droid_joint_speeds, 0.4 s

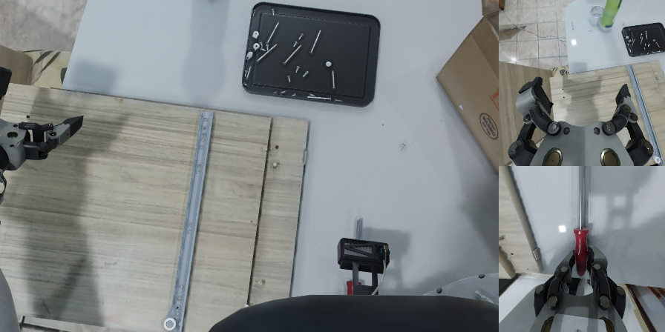R joints -1 -59 -46 -131 95 48 -56, 194 -116 22, 23 3 -97, -6 -100 -5, 23. L joints 83 -86 -117 -117 60 -34 -70, 452 344 187, 78 -23 -59, -26 -97 4, 121. Camera 187 42 997, 23 1 -97, 4 -100 0

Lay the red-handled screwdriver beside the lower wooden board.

[0.12, -0.16, -0.15, 0.04, 0.04, -0.19, 0.04, 0.93, 0.00, 0.00, 0.00, 0.00, 0.00, 0.00, 0.00, 0.00]
